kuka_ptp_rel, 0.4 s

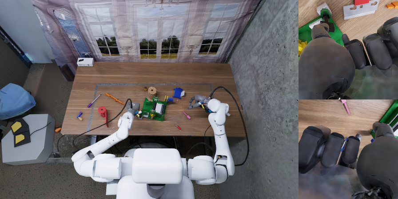R joints -57 -37 11 -126 -34 -28 77, 474 -269 181, -21 39 -90, -85 37 37, 31, tips -66 -140 233, -63 -180 234, -26 -135 139, -12 -144 129, 5 -151 122. L joints 48 48 45 -134 67 46 -46, 465 110 90, 1 2 -100, 98 18 2, 36, tips -71 145 219, -70 190 219, -32 147 125, -13 153 117, 9 153 118. Camera -107 31 1335, 48 0 -88, 1 -100 1

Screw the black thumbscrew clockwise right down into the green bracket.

R: GRIP(31.1)
L: PTP_REL {A1 -3.95, A2 -17.21, A3 9.57, A4 11.72, A5 39.42, A6 20.29, A7 -27.72}
L: GRIP(38.0)
